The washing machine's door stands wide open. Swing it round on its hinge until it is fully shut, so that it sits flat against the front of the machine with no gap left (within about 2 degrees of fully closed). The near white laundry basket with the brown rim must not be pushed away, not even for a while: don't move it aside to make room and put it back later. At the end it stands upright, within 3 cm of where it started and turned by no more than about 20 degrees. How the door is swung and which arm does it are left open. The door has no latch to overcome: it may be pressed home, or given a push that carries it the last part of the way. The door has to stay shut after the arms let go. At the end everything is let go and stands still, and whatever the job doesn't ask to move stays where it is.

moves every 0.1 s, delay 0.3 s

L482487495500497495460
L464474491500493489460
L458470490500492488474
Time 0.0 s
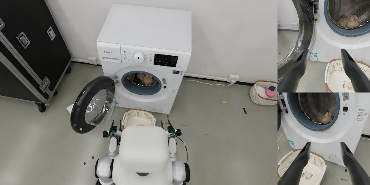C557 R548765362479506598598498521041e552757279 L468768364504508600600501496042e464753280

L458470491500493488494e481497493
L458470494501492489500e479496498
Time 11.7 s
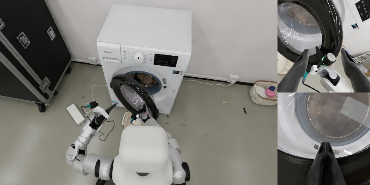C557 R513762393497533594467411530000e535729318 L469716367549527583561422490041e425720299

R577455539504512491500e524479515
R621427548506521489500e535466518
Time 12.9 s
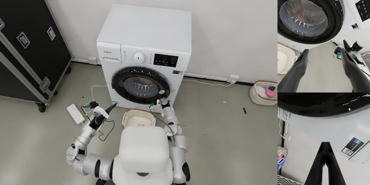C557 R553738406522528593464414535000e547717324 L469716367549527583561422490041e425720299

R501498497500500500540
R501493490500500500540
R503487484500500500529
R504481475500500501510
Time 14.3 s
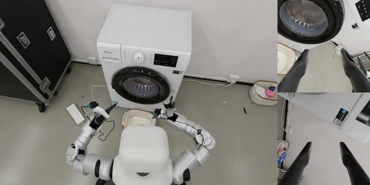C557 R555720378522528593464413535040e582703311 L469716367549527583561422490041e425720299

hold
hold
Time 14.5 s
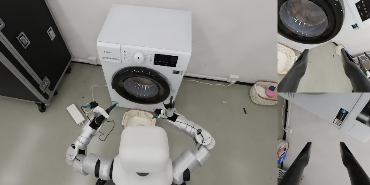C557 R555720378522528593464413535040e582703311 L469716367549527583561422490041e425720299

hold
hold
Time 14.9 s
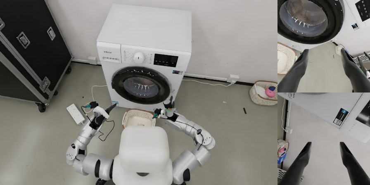C557 R555720378522528593464413535040e582703311 L469716367549527583561422490041e425720299

hold
hold
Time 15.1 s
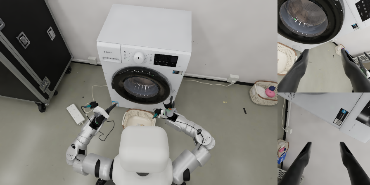C557 R555720378522528593464413535040e582703311 L469716367549527583561422490041e425720299

hold
hold
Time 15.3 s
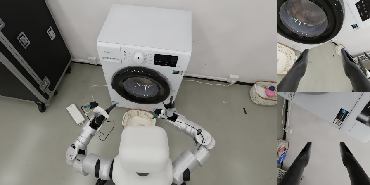C557 R555720378522528593464413535040e582703311 L469716367549527583561422490041e425720299

done
